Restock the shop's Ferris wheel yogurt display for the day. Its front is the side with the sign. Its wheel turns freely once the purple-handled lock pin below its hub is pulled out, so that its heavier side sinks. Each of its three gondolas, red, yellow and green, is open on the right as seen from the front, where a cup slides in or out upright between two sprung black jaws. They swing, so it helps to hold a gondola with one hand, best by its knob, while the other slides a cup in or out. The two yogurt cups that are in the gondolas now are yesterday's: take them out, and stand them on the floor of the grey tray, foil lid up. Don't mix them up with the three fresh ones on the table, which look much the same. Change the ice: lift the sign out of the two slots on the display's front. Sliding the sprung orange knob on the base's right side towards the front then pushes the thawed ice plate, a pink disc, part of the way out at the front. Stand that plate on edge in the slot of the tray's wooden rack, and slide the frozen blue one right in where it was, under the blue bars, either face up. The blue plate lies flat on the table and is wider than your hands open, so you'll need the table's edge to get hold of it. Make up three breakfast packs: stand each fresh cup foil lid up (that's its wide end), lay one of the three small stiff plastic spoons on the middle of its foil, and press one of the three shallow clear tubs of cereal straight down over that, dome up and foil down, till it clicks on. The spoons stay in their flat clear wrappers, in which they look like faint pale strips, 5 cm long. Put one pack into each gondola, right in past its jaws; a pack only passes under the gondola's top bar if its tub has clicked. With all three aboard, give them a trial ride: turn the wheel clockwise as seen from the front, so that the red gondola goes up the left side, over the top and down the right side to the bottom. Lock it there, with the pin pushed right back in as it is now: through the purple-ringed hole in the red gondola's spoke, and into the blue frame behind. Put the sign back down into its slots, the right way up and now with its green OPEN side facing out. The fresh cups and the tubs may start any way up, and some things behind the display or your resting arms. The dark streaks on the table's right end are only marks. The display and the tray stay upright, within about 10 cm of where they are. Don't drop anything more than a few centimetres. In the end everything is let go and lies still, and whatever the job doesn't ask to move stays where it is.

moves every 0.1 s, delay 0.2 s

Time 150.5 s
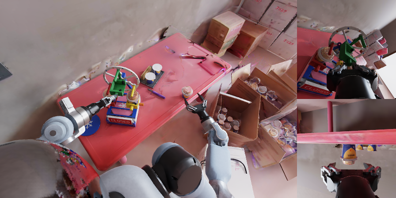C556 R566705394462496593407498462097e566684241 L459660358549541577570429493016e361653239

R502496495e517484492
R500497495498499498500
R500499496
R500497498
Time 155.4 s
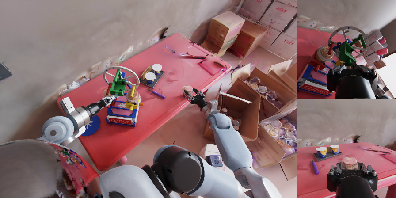C556 R562702403465525590593501536055e592658248 L460660358549541576570429493016e361653239

R493493497499499500490
R492492496498499500490
R493491497498499500490
R493491497
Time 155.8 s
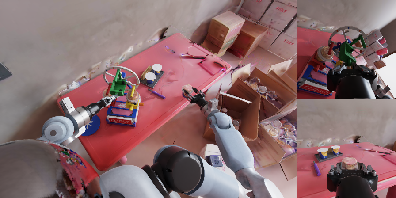C556 R561700402464526590593502536055e593657247 L460660358549541576570429493016e361653239

R494492498499499500490
R495494498
R496494498499499500490
R495494498
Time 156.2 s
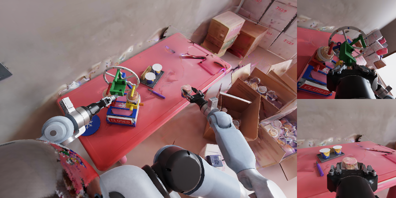C556 R559698400464529589593503537055e593655246 L460660358549541576570429493016e361653239

R495493498499499500490
R495494498
R495494499499499499490
R495494499
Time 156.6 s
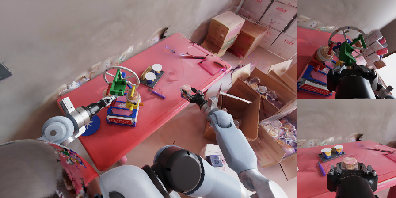C556 R557697399463530588593504538055e594653245 L460660358549541576570429493016e361653239

R495493499e499502498
R495494498499499500490e498502497
R495494498
R495492499
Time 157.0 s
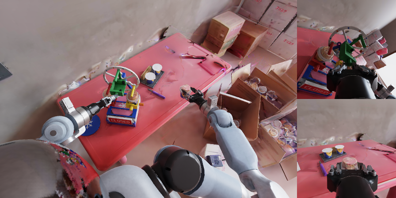C556 R556696398463533587592504538055e594653245 L460660358549541576570429493016e361653239

R496495499
R498497500
R499497500
R499498500
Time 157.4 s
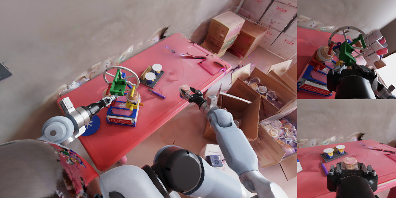C556 R555695398462533586592504539055e594653244 L460660358549541576570429493016e361653239

R499498500
R499497501
R499497501
R499497501
R499497501
R499497501
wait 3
R484488499500496502490e502498503
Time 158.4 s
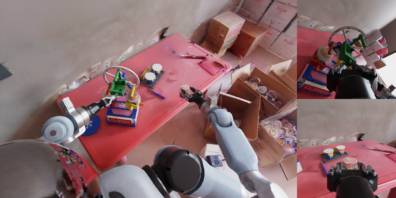C556 R555694398462533587592504539055e594653245 L460660358549541576570429493016e361653239

R443459494503484507490e506494510
R394425479507469511490e511490519
R368405454508460512490e513487524
R418441464505475507490e508491515
R426446452505474506490e507491515
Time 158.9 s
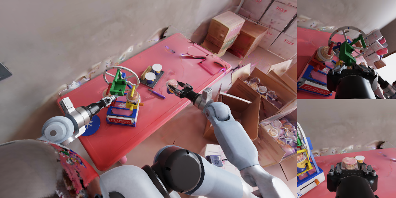C556 R526674391435523572576512564055e596650249 L460660358549541576570429493016e361653239

R422444435504469507490e507490517
R433449440504474506490e506492516
R475482473501490502490e502496504
R496498494
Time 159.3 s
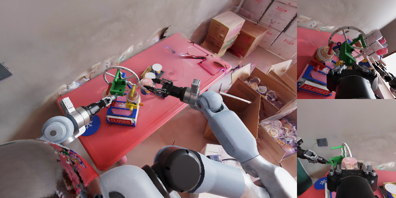C556 R494649370410510542543513589055e599646256 L460660358549541576570429493016e361653239

hold
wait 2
R491500502501498497490e502499513
R471497509503494490490e506496542
R457492513505491485490e506493565
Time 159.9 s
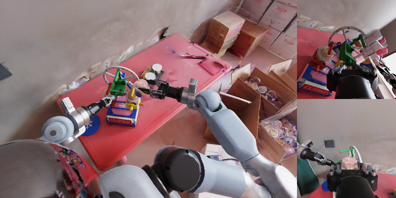C556 R490647366407510537538512592055e600645260 L460660358549541576570429493016e361653239

R464489510506493487490e502492555
R484493506504498494490e500496525
R497498501
hold
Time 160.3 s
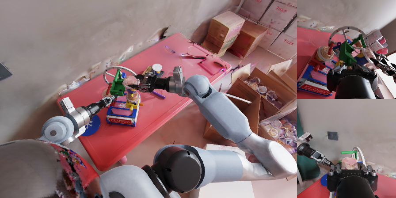C556 R477645369407523529530501595055e601643277 L460660358549541576570429493016e361653239

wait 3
R496501501
R492502501
R490503500
R490503500
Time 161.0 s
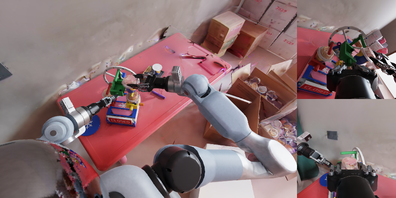C556 R476645370408524530531500595055e601643278 L460660358549541576570429493016e361653239

R489503501
R492502500
R492501500
R491501501
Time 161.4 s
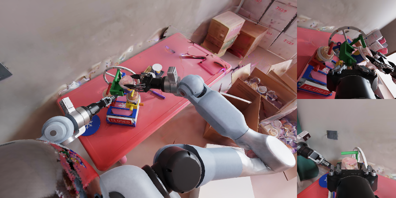C556 R472646370408524530531500595055e601642281 L460660358549541576570429493016e361653239

R489501500
R491501500e501493509
R492500500e501493509
R492501499
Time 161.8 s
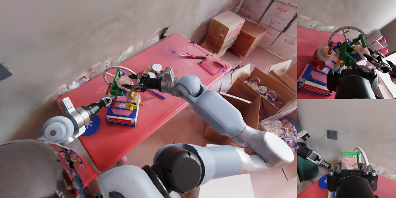C556 R469647371408524530531500595055e601641284 L460660358549541576570429493016e361653239

R491501499
R492501499
R493501499
R493501499
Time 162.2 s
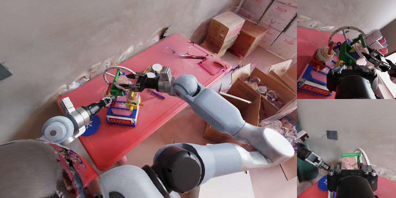C556 R466647371408524530531500595055e601639287 L460660358549541576570429493016e361653239

R493501499
R494501499
R494500500
R494500500
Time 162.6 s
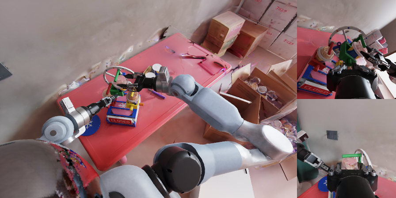C556 R464647371408524530531500595055e601638289 L460660358549541576570429493016e361653239

R494500500
R494500500
R494500500
R494500500
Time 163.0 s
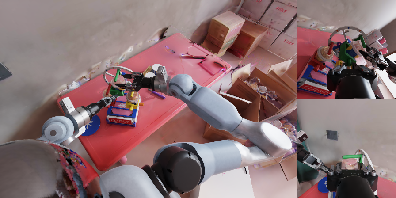C556 R462647372408524530531500595055e600637291 L460660358550541576570429493016e361653239

R495500500
R497500500
hold
hold
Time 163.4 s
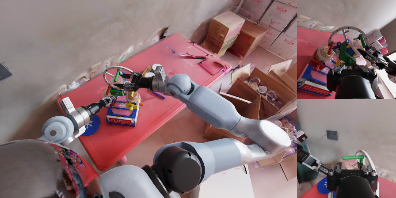C556 R460647372408524530531500595055e600637293 L460660358550541576570429493016e361653239

hold
R499500500499500500514
R500500500499500500511
R500500500500500500510
hold
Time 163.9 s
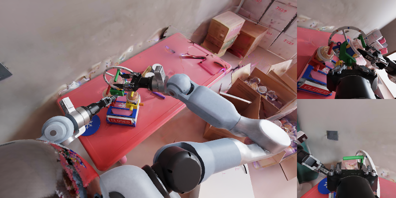C556 R460647372407524530531501595059e600637293 L460660358550541576570429493016e361653239

hold
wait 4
R506500499
R512499497
R515499497
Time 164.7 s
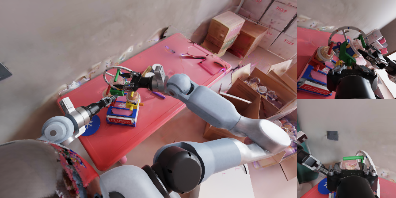C556 R460647372407524529531501595065e600637293 L460660358550541576570429493016e361653239

R514498497
R514498497
R515498497
R515499497
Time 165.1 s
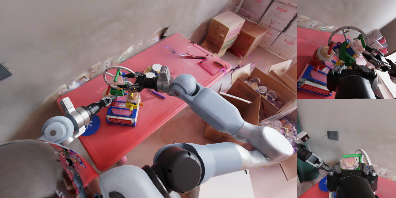C556 R465646370407524529531501595065e601639287 L460660358550541576570429493016e361653239

R511499498
R519490495500500500469
R530480491500500500469
R536474491501501500477
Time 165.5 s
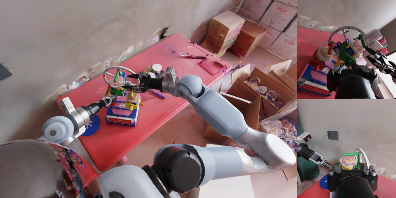C556 R471645369407524529530501595061e601641281 L460660358550541576570429493016e361653239

R535474490501500500494e503494473
R521485494e503491485
R508496501
hold
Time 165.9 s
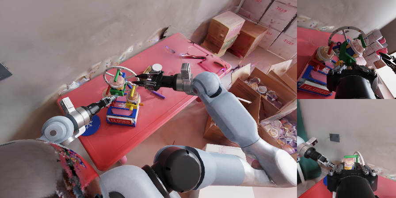C556 R484636365407523529530501595034e602642271 L460660358550541576570429493016e361653239

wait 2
R506516512497502497500e501496505
R523559541492508490500e503490515
R548617567485514480500e504482527
R538586545489510486500e502487519
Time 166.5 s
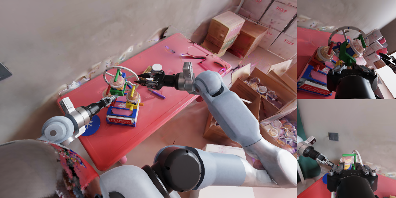C556 R486641369409528531532501595034e602640272 L460660358550541576570429493016e361653239

R554606539488511481500e501485522
R582643537486512470500e500481532
R565607521488508478500e500487522
R562582508491506481500e499490518
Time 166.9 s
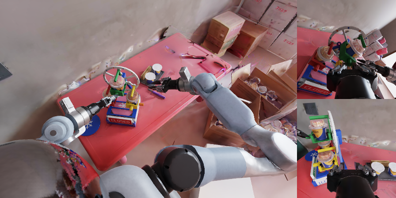C556 R506684389427557537548504588034e603634281 L460660358550541576570429493016e361653239

R552565505494504483500e498491517
R535542500495503490500e499494509
R509509500
hold
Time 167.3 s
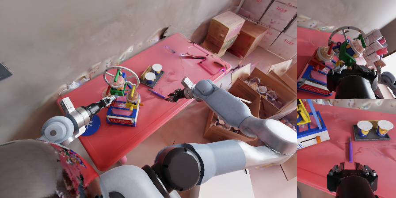C556 R529717393448578535556500583034e603630289 L460660358550541576570429493016e361653239

hold
hold
L487502502
L474505504
L466511505
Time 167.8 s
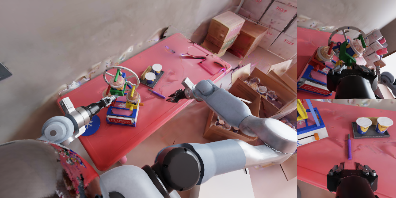C556 R530718393449579534556500583034e603629289 L459660358550541576570429492016e361653238

L467516505
L471522504
L473526504
L487514502
